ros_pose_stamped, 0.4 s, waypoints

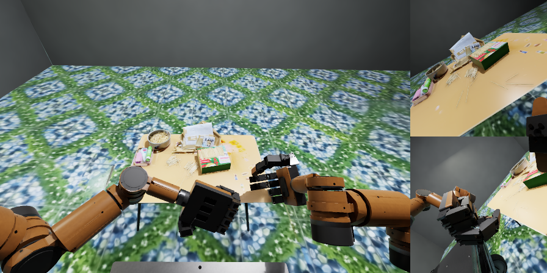R 560 -194 96, 18 98 -12, 4 11 99, 25, tips -97 -80 143, -87 -103 147, -63 -118 143, -37 -90 43, -19 -109 35. L 466 -48 50, 73 -1 -68, 14 -98 16, 32, tips -96 79 145, -91 108 147, -68 127 145, -37 90 42, -18 109 34. Base. Camera 94 -3 701, 76 -1 -65, 0 -100 2
right_pose: {position: {x: 0.5601, y: -0.1941, z: 0.0962}, orientation: {x: 0.076, y: 0.745, z: 0.661, w: 0.052}}
right_gripper: {position: 0.0248}
right_thumb: {thumb_x: -0.0967, thumb_y: -0.0801, thumb_z: 0.1428}
right_index: {index_x: -0.0866, index_y: -0.1025, index_z: 0.1468}
right_middle: {middle_x: -0.0625, middle_y: -0.1180, middle_z: 0.1427}
right_ring: {ring_x: -0.0373, ring_y: -0.0904, ring_z: 0.0426}
right_little: {little_x: -0.0190, little_y: -0.1091, little_z: 0.0347}
left_pose: {position: {x: 0.4661, y: -0.0478, z: 0.0500}, orientation: {x: 0.912, y: 0.100, z: 0.396, w: 0.046}}
left_gripper: {position: 0.0318}
left_thumb: {thumb_x: -0.0960, thumb_y: 0.0786, thumb_z: 0.1445}
left_index: {index_x: -0.0908, index_y: 0.1083, index_z: 0.1471}
left_middle: {middle_x: -0.0678, middle_y: 0.1266, middle_z: 0.1454}
left_ring: {ring_x: -0.0369, ring_y: 0.0905, ring_z: 0.0424}
left_little: {little_x: -0.0184, little_y: 0.1092, little_z: 0.0344}
base: {forward: 0.0000, left: 0.0000, turn_left: 0.000}

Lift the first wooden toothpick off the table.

right_pose: {position: {x: 0.5603, y: -0.1939, z: 0.0963}, orientation: {x: 0.076, y: 0.745, z: 0.661, w: 0.052}}
right_gripper: {position: 0.0245}
right_thumb: {thumb_x: -0.0968, thumb_y: -0.0803, thumb_z: 0.1425}
right_index: {index_x: -0.0868, index_y: -0.1027, index_z: 0.1469}
right_middle: {middle_x: -0.0626, middle_y: -0.1180, middle_z: 0.1428}
right_ring: {ring_x: -0.0376, ring_y: -0.0907, ring_z: 0.0423}
right_little: {little_x: -0.0192, little_y: -0.1093, little_z: 0.0344}
left_pose: {position: {x: 0.4719, y: -0.0447, z: 0.0522}, orientation: {x: 0.938, y: 0.282, z: 0.202, w: 0.023}}
left_gripper: {position: 0.0306}
left_thumb: {thumb_x: -0.0958, thumb_y: 0.0791, thumb_z: 0.1440}
left_index: {index_x: -0.0912, index_y: 0.1089, index_z: 0.1472}
left_middle: {middle_x: -0.0681, middle_y: 0.1270, middle_z: 0.1455}
left_ring: {ring_x: -0.0369, ring_y: 0.0906, ring_z: 0.0429}
left_little: {little_x: -0.0186, little_y: 0.1094, little_z: 0.0344}
